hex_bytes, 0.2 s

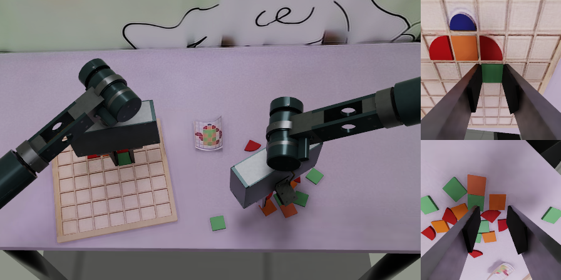R 109 917 359, 1 100 -5, -85 -1 -53, 33. L -168 932 443, 0 100 0, 98 -1 19, 24. Camera 953, 0 89 46, 100 0 0

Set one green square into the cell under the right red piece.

83757D8028628C05FC96D800800800800800800C8D
